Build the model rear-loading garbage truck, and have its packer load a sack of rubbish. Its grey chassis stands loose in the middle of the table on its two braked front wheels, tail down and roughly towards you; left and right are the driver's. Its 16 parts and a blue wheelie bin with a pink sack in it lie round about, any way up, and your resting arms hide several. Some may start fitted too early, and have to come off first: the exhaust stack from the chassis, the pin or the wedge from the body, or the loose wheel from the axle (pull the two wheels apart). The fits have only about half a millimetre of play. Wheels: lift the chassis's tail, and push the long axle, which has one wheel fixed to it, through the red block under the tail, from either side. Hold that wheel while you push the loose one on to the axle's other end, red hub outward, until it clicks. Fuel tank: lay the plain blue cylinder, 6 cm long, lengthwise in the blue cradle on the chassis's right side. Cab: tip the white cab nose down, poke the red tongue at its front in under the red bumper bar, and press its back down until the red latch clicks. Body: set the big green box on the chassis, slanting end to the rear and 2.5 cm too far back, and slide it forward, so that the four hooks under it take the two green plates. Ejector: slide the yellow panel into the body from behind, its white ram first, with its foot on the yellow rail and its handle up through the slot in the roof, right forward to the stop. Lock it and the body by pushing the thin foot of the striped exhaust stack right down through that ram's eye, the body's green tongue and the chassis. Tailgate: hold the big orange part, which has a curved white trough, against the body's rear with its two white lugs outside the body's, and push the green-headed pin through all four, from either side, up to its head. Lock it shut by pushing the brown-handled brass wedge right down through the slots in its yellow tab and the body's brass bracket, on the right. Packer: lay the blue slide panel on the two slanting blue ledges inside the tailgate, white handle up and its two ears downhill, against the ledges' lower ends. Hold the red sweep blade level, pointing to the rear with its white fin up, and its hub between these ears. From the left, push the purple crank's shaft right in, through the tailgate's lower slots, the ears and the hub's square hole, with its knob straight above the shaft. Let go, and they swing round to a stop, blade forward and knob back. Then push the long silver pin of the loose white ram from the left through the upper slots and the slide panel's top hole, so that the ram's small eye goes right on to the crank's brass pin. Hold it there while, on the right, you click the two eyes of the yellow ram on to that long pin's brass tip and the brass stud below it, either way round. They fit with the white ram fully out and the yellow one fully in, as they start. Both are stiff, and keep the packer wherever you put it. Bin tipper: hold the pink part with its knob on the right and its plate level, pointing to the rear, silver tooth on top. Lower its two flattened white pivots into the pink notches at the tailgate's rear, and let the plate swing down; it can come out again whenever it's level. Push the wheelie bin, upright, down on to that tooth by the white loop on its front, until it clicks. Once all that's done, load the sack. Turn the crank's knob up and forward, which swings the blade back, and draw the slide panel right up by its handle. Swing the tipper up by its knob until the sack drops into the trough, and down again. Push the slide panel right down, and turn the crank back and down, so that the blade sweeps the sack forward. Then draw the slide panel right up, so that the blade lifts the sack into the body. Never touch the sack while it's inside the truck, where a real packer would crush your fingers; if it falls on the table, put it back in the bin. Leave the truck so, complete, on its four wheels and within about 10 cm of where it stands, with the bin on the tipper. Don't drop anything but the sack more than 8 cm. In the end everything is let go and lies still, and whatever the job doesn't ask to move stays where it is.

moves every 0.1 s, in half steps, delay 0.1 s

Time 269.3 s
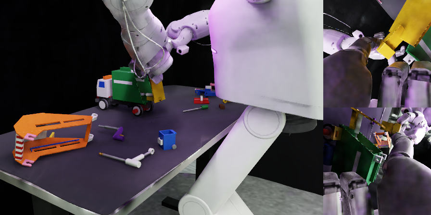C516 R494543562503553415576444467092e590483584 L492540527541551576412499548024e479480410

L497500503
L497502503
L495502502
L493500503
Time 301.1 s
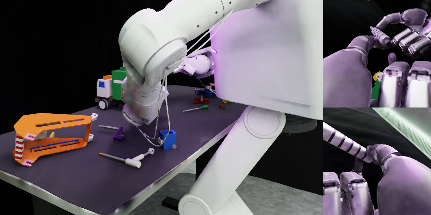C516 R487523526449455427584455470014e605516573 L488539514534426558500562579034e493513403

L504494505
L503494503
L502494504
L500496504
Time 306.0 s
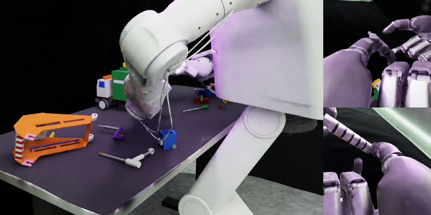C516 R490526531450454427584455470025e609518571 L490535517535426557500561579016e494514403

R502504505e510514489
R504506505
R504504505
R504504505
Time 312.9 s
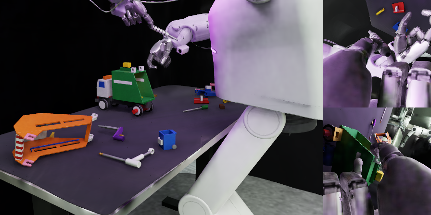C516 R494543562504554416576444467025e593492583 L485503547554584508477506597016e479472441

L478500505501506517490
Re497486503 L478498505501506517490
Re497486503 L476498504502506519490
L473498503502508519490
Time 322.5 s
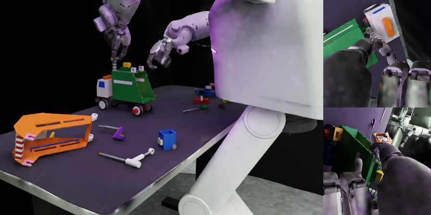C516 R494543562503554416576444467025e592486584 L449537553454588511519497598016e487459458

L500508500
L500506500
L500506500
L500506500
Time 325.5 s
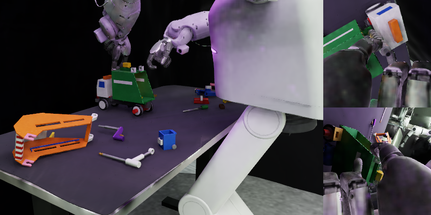C516 R494543562503554416576444467025e592486584 L449546553455588512519496598016e487466460

L500504500
L500500500
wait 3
L500502500
L500504500
hold
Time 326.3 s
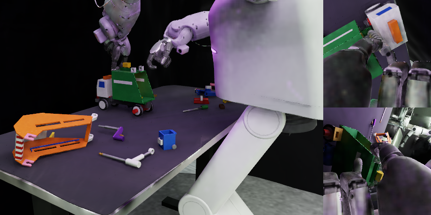C516 R494543562503554416576444467025e592486584 L449546553454588512519496598016e487466460

L500500500
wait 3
L500500500500500500515
L500500500500500500515
L500500500500500500512
hold
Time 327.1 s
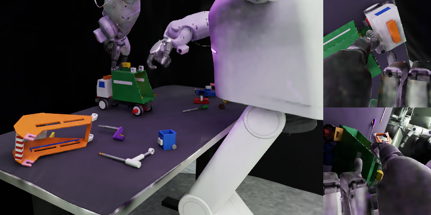C516 R494543562503554416576444467025e592486584 L449546554454588512519496598025e487466460

L501504497
L501504497
hold
L501504497
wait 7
L501486497
L501468497
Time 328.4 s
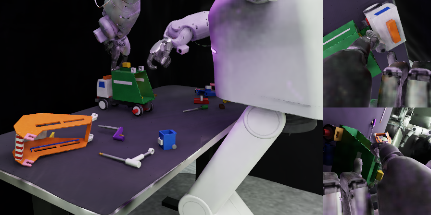C516 R494543562503554416576444467025e592486584 L449546553455588512519497598026e487465459

L506440499
L514422496
L524414494501498497500
L534416492501496493500
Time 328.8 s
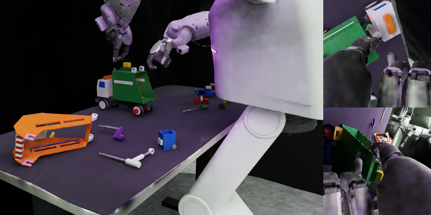C516 R494543562503554416576444467025e592486584 L453531552456589511518497598026e487458456

L533450494502492486500
L526484499503488481500
L524500500502488479500
L526500499502492486500
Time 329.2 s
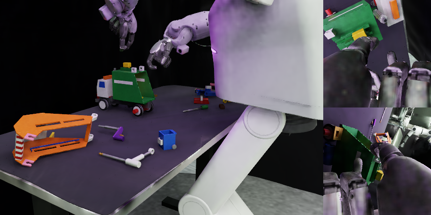C516 R494543562503554416576444467025e592486584 L459525552467594510511493599026e486453452

L526498499502494490500
L526496499503496492500
L526498499501496493500
L525498502501494493500
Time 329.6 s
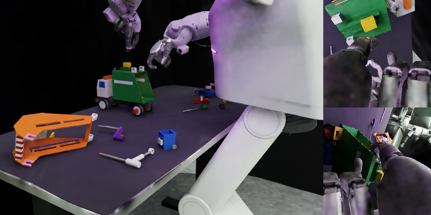C516 R494543562503554416576444467025e592486584 L465526551473596510507492599026e486453450

L527496501501494493500
L526496499500496491500
L520498500501496493500
L521498502502496495500
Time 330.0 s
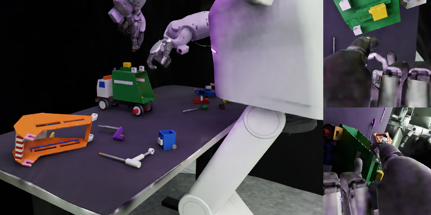C516 R494543562503554416576444467026e592486584 L471525552478597509503491600026e485452449

L524498500501496493500
L526498499500496491500
L527498501501496493500
L527498501503494492500
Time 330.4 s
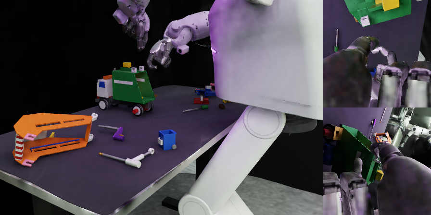C516 R494543562503554416576444467026e592486584 L477525552483598509500490600026e485452449

L526498499503494492500
L526498499501496493500e502494499
L522498501499496494500e503494501
L521498502501496493500
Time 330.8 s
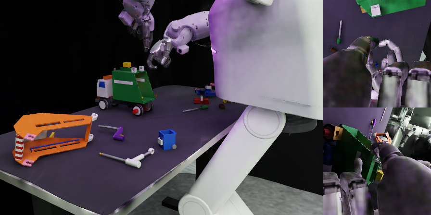C516 R494543562503554416576444467026e592486584 L482525552488599510495490599026e485452448

L524498500501496493500
L526498499501496493500
L527498501500496491500
L526500499500494491500
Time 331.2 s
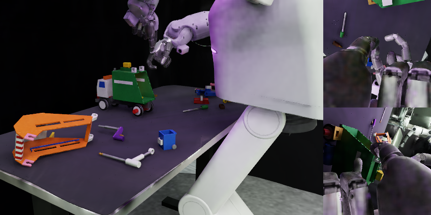C516 R494543562503554416576444467026e592486584 L488525552494599510492490599026e485452447

L526500499501494493500
L527498501501496493500
L522498501501496493500
L522498499501496493500
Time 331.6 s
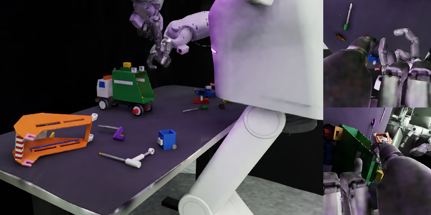C516 R494543562503554416576444467026e592486584 L493525552499599511488489599026e484453447

L524498500501496493500
L527500501501496493500
L526500499501496493500
L526498499500494491500
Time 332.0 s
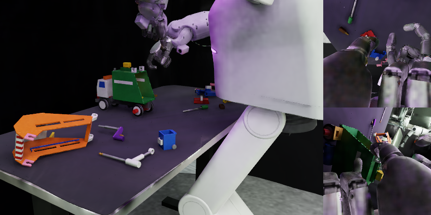C516 R494543562503554416576444467026e592486584 L499525552505599512485489598026e484454446

L527498501500494491500
L527500501501496493500
L520500500502496495500
L520498500501496493500
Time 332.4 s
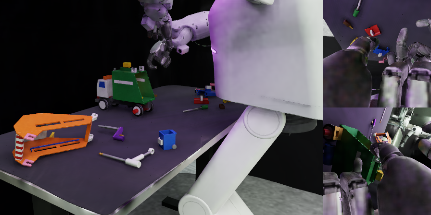C516 R494543562503554416576444467026e592486584 L504526552510599512481490598026e483455446

L524498500500496491500
L529498500501496493500
L529498500501496493500
L527498501503496492500
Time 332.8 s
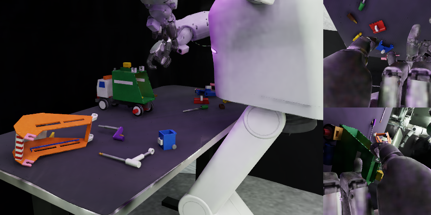C516 R494543562503554416576444467026e592486584 L510525552515598513477491597026e483456446

L527500501503494492500
L526500499500494491500
L520498500499496494500
L521500502501496493500
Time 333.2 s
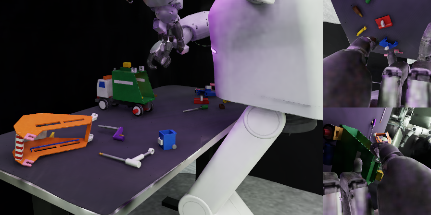C516 R494543562503554416576444467026e592486584 L516525552520597514473491596026e483458446

L527502501501496493500
L529502500501496493500
L527502501502496490500
L526502499500496491500
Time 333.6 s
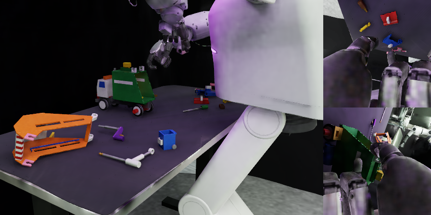C516 R494543562503554416576444467026e592486584 L522526552526595516470492595026e483459447

L526502499501494493500
L529502500501494493500
L522502501501496493500
L518508501501498493500
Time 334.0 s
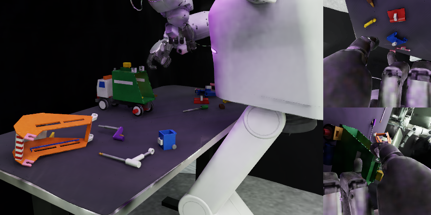C516 R494543562503554416576444467026e592486584 L527527552531594518466493594026e482461448

L520514500501496493500
L522516501501496493500
L522518501501496493500
L522518499501496493500
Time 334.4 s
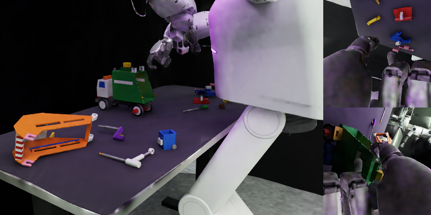C516 R494543562503554416576444467026e592486584 L531530552535592520464494593026e482464449

L522518499501496493500e503502512
L520518500499496494500e506500513
L513512501500498496500
L509516500500498496500
